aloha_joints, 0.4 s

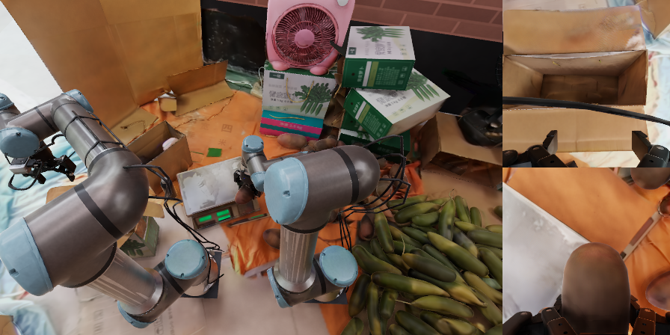R joints 109 -75 129 -139 -85 -127, 342 58 177, -11 4 -99, -55 -83 2, 71. L joints 136 -84 96 -95 -85 37, 229 690 423, -14 -2 -99, -17 99 0, 88. Camera -195 43 1211, 54 0 -84, 4 -100 2
[2.381, -1.471, 1.677, -1.666, -1.486, 0.638, 1.00, 1.903, -1.315, 2.255, -2.425, -1.492, -2.217, 0.81]

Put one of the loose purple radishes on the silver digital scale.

[2.381, -1.471, 1.677, -1.666, -1.486, 0.638, 1.00, 2.223, -1.072, 1.871, -2.281, -1.489, -2.208, 0.36]
